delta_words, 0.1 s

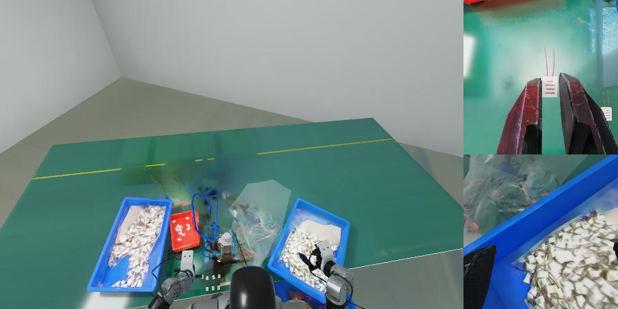R 345 897 273, -36 59 72, 92 9 38, 82. L -162 1020 235, -2 86 51, 100 -1 5, 9. Camera 1094, 2 74 67, 100 -2 0

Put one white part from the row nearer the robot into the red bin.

R right 0 tipaway 0 L left 9 up 10 away 19 tipaway 3 ccw 1 close 9
